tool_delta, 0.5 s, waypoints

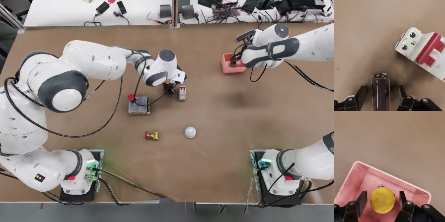R 419 866 644, -16 94 30, 89 0 46, 54. L -13 923 443, 0 100 -1, 54 -1 -84, 56. Camera 938, -2 95 32, 100 2 0

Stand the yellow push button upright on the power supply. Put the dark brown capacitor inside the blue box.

R499500497500499500457 L499500498500499499457
